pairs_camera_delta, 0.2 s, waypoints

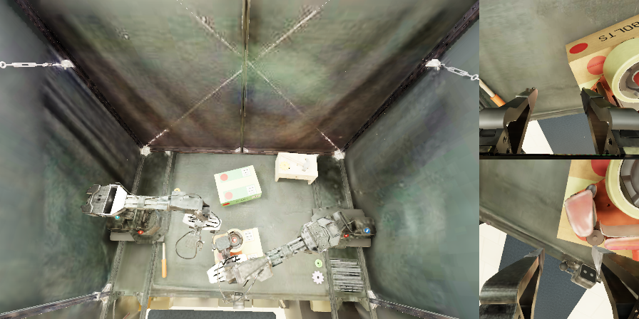R -70 431 841, -31 33 89, 89 -22 40, 50. L -147 303 904, -3 64 76, 97 19 -12, 52. Camera 1137, 1 -44 -90

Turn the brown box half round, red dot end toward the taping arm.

R: position x=-14 y=+28 z=-8 rotation rx=-2.3 ry=-0.1 rz=+7.3 grip=+1 | L: position x=+28 y=-3 z=+4 rotation rx=+0.0 ry=+0.3 rz=-0.1 grip=+1
